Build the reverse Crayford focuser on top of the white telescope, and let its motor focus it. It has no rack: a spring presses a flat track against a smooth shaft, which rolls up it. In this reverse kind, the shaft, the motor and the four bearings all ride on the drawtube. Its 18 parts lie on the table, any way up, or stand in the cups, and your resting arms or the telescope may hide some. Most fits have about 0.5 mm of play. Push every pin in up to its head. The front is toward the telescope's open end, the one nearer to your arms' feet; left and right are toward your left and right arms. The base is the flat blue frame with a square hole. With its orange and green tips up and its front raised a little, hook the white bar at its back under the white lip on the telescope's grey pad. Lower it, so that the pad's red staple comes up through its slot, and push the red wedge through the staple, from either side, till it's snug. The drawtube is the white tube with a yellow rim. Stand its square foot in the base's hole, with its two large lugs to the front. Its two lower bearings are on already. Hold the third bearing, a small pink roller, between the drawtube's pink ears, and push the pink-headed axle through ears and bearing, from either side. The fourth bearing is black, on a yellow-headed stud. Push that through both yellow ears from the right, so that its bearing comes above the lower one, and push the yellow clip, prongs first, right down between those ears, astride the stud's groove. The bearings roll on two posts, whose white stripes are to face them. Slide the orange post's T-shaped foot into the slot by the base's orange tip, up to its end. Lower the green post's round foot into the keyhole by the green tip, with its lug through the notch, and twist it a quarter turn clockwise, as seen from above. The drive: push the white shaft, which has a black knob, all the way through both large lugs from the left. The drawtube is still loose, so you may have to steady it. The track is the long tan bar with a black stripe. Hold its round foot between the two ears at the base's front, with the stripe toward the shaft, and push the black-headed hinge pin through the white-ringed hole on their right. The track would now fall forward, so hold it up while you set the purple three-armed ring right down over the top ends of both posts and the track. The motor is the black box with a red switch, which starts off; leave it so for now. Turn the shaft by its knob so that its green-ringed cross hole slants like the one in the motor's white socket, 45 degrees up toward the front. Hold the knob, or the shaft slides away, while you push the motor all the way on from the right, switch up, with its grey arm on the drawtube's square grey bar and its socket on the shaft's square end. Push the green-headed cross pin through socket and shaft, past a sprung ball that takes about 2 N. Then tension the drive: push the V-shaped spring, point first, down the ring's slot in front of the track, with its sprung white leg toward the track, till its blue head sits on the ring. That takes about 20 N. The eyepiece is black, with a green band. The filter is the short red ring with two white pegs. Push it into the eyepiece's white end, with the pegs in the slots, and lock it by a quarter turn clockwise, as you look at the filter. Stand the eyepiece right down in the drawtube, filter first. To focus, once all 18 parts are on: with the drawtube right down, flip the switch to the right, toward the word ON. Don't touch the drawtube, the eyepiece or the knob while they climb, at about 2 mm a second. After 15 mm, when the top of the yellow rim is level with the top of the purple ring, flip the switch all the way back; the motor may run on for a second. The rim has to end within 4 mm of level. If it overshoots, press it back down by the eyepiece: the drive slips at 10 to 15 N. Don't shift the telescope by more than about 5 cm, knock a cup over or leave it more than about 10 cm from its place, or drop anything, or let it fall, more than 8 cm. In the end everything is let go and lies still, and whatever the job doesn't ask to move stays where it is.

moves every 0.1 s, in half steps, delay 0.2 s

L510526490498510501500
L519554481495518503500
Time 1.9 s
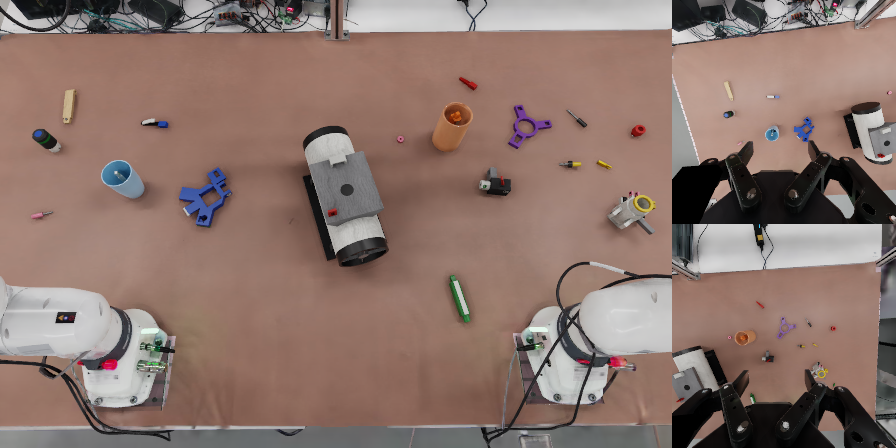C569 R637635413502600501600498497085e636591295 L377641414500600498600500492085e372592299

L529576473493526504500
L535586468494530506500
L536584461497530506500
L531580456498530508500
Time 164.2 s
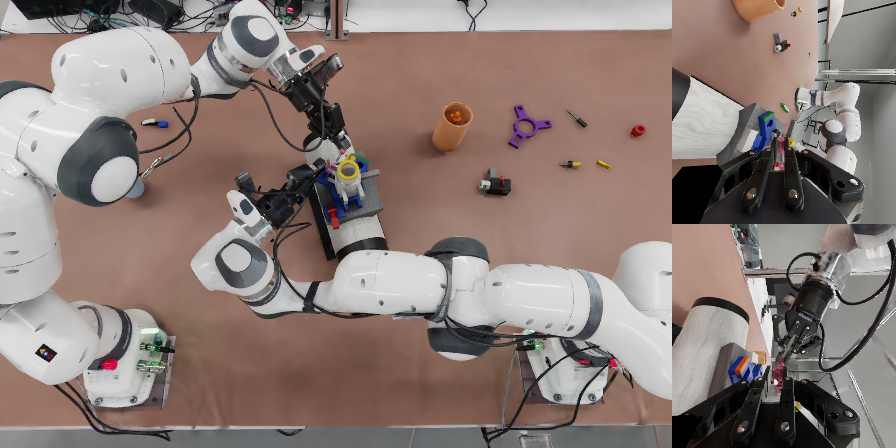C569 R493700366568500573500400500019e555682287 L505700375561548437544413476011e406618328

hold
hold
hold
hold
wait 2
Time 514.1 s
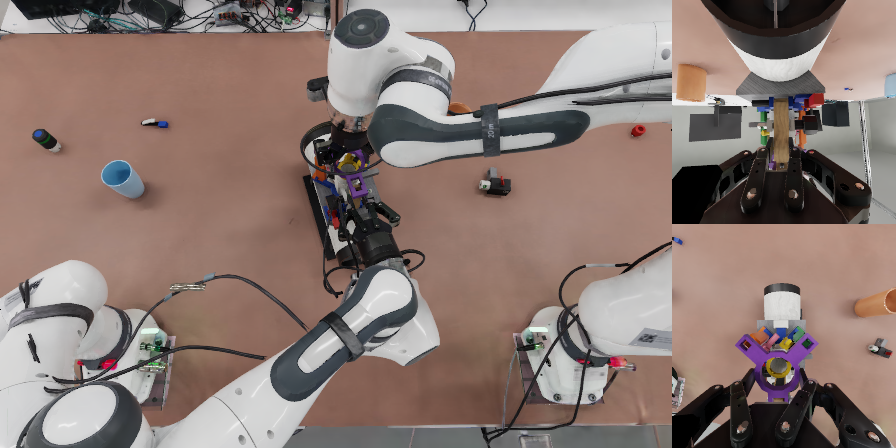C569 R507687357499600500595501530069e620602318 L510698345472524593404500471024e431637230

hold
hold
hold
hold
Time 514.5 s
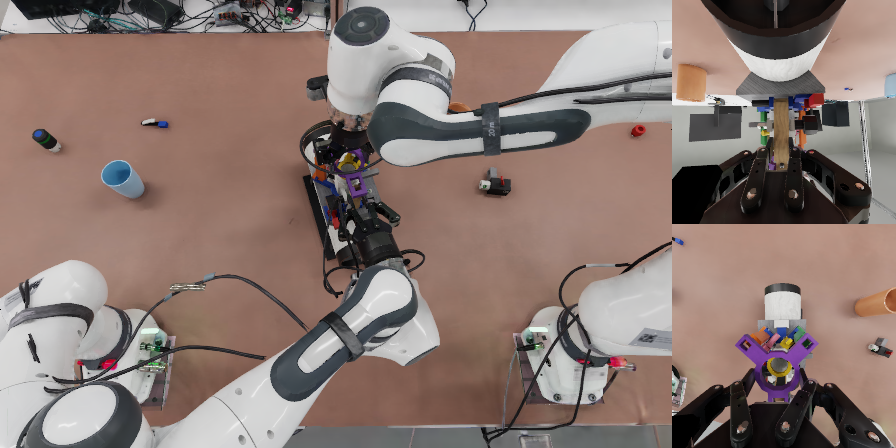C569 R506687357498600500596502529069e620602318 L510698345472524593404500471024e431637230

hold
R502502499
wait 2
R503504501
R503504501
R504504500
R504506500
R504506500
R504508500
R504508500
R503508501
R504508503
R502508504
R502508504
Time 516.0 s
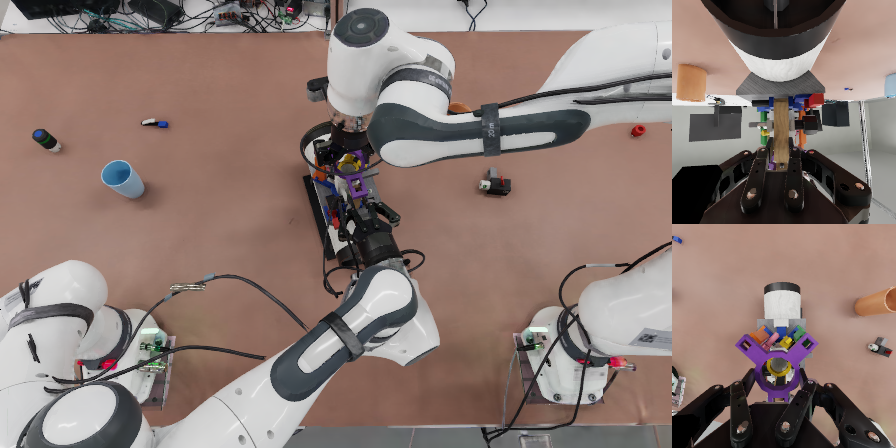C569 R507688356499600499595501530069e620602318 L510698345472524593404500471024e431637230

R502506504
R501506506
R501504506
R501504506
R500504504
R500504504
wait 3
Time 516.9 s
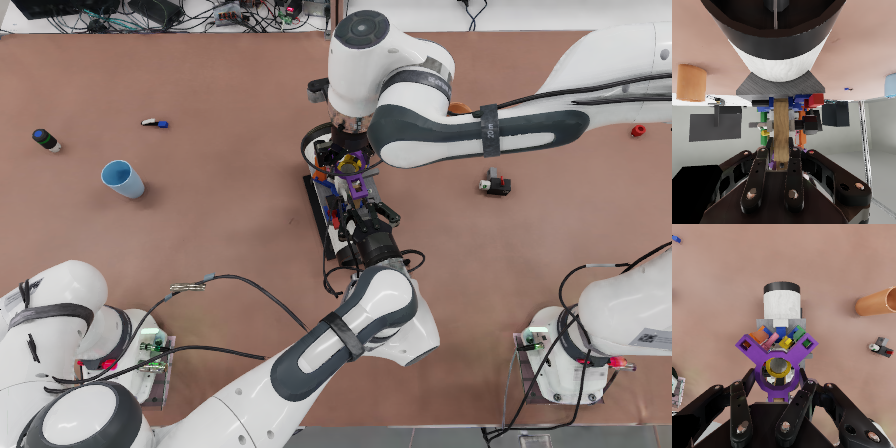C569 R507688356499600499596501529069e620602318 L510698345472524593404500471024e431637230

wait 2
R501500502
R500502500
R500504500
R500506500500502500490
R500508500
R501510502
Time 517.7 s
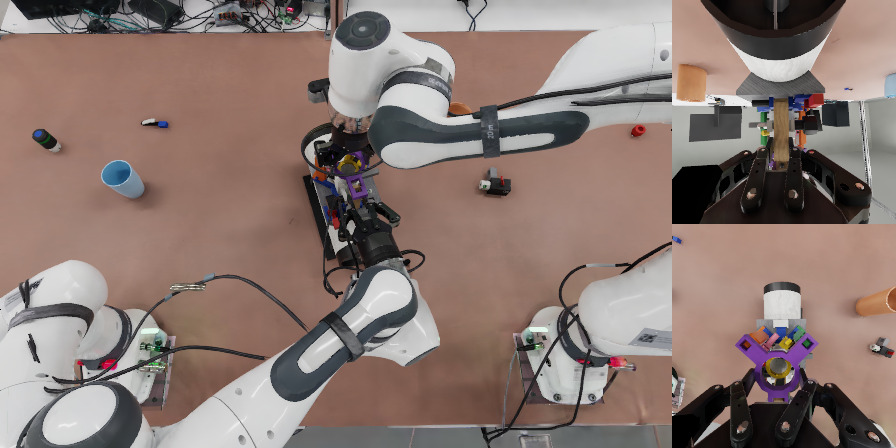C569 R507689356498600500596502529069e620602318 L510698345472524593404500471024e431637230

R501512502
R501512502
R502512499
R502512499
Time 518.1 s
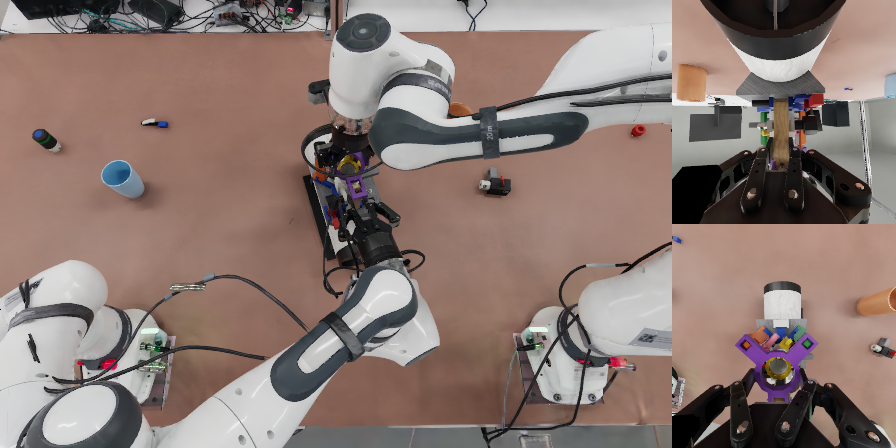C569 R507689356498600500596502529069e620602318 L510698345472524593404500471024e431637230

R502514499
R503514501
R503514501
R503514501
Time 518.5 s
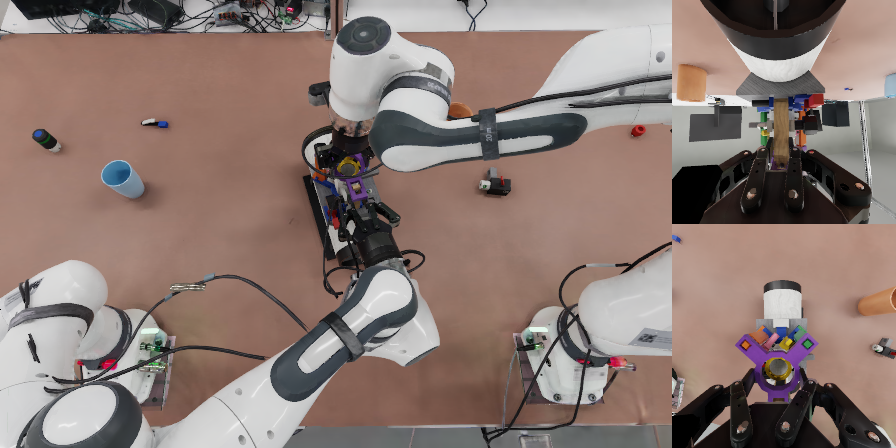C569 R507691356498600500596502530069e620602318 L510698345472524593404500471024e431637230

R503512501
R503510501
R503510501
R503510501
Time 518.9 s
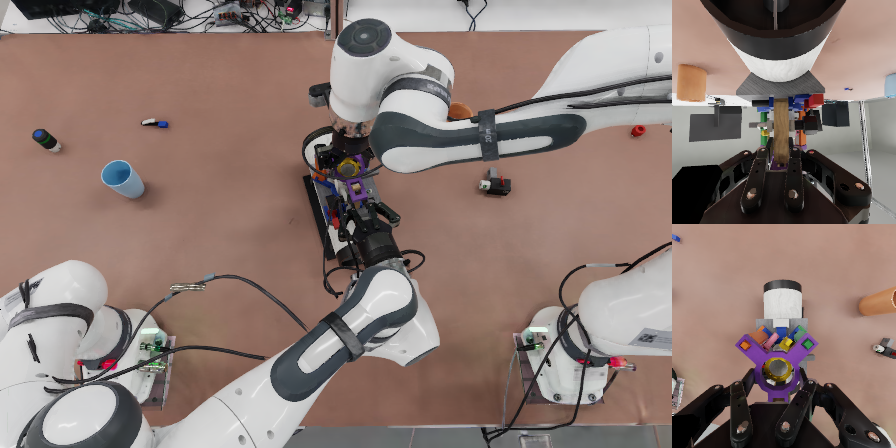C569 R507691356498600499596503529069e620602318 L510698345472524593404500471024e431637230

R503510501
R503510501
R503510501
R502510499
R502508499
R502508499
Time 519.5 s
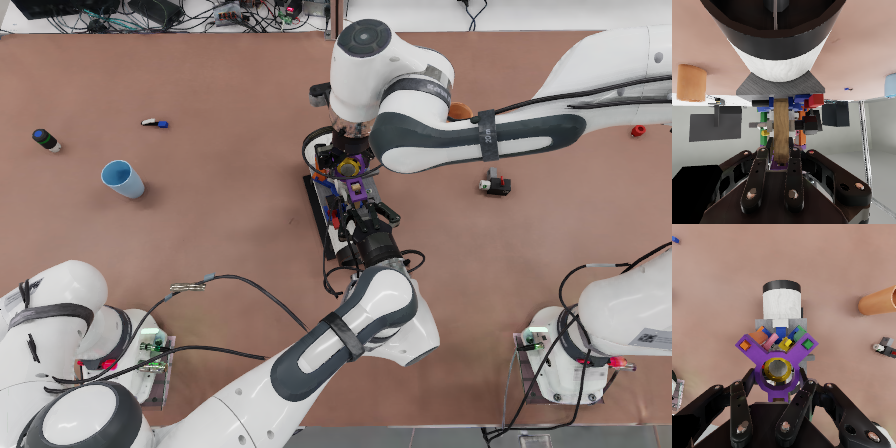C569 R507691356498600500596502528069e620602318 L510698345472524593404500471024e431637230

R502508499
R502508499
R502508499
R502508499
R502508499
R502508499
R502508499
R502508499
R502508499496500497514 L500498500500500500514
R502508499496500497514 L500500500500500500514
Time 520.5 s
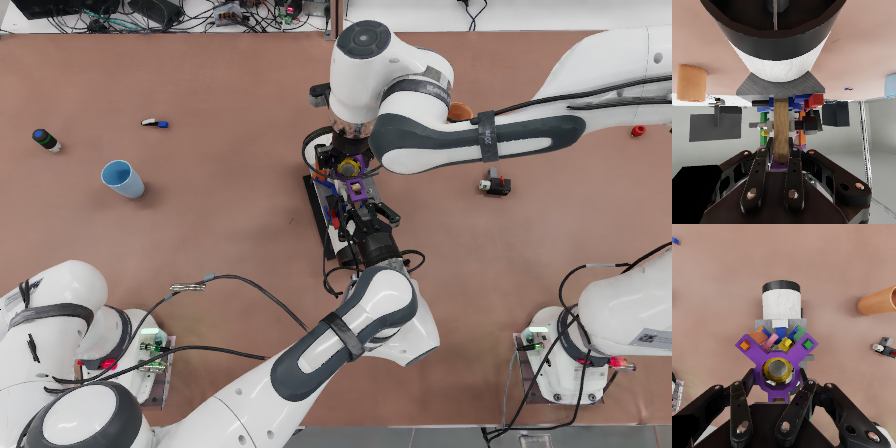C569 R507692356498600500596502528069e620602318 L510698345472524593404500471024e431637230

R502508499496500497514 L500500500500500500514
R499506498497500499511 L500498500500500500509
R489480497 L503496489
R485462497500498504500 L507494478
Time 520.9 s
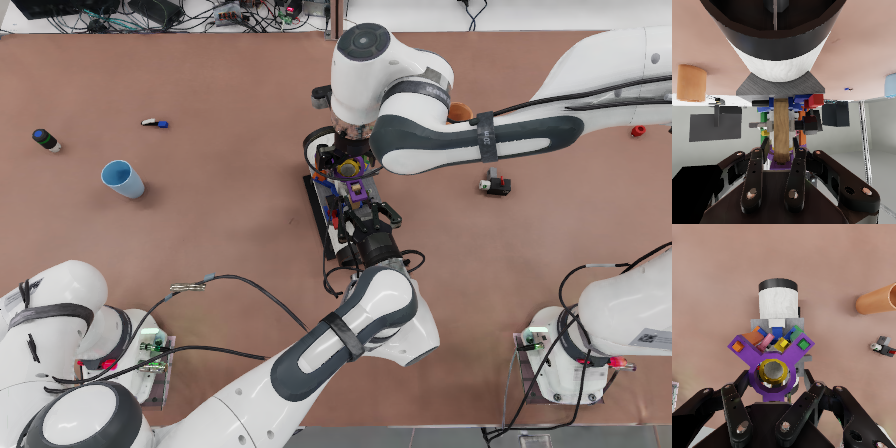C569 R509694357500600500596500528083e620602318 L510698345472524593404500471038e431637230

R487438498 L512488459
R492416498502496504500 L519486442
R513400502502482504500 L518488449
R535392506501470502500 L514496463
